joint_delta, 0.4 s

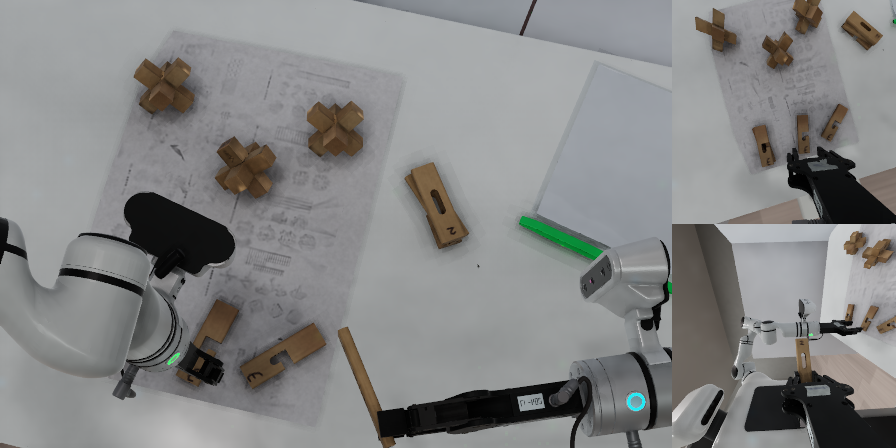R joints 39 98 -115 -33 138 110 -30, 215 -46 287, -39 92 -1, 0 0 -100, 27. L joints -66 -80 -9 -101 -67 52 104, 242 165 53, 1 0 -100, -20 -98 -1, 45. Camera 157 -17 949, 28 7 -96, 26 -97 0

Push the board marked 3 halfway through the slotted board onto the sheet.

R500500500500500500500473 L516471513538513484516501
